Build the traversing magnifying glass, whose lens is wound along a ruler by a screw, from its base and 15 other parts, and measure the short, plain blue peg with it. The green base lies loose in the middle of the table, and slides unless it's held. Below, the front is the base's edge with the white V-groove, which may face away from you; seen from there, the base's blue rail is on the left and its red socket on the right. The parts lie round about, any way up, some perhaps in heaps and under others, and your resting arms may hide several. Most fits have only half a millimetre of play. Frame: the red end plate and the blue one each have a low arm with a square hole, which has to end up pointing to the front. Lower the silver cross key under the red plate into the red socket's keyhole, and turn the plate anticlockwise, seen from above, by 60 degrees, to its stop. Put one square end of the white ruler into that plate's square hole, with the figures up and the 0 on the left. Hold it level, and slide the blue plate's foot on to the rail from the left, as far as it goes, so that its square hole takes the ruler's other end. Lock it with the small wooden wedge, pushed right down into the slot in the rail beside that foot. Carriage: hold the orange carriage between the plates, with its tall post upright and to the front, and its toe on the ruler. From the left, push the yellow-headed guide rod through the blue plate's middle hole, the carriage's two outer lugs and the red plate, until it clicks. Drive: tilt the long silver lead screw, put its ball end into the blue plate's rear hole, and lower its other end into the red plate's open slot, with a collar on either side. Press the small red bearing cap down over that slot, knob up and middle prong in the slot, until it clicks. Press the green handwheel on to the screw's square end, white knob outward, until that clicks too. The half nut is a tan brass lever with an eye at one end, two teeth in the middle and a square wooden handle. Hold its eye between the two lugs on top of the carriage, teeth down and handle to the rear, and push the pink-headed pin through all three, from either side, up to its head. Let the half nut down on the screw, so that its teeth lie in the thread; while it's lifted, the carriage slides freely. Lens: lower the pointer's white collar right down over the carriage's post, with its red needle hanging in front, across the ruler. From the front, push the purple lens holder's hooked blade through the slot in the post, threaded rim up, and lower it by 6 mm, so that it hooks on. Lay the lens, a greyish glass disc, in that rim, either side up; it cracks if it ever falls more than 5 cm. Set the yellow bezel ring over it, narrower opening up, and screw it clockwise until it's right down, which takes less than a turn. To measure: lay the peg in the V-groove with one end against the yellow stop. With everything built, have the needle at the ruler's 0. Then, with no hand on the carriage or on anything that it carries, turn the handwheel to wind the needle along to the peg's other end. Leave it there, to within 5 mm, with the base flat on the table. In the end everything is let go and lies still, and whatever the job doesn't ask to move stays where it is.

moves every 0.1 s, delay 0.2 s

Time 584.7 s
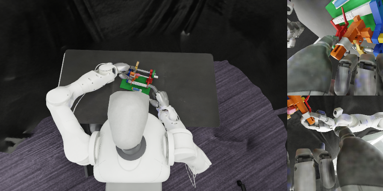C572 R508770342415520548465545418044e579755236 L487781375554582481522508597025e396714309

L500504499
L500504499
L500503500
L500503500
L500503500
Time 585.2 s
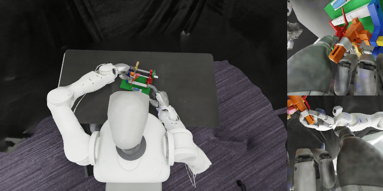C572 R508770342415520548465545418044e579755236 L487783375554582481522508597025e396715310

L500504500
L500504499
L500504499
L500504500
L500504500
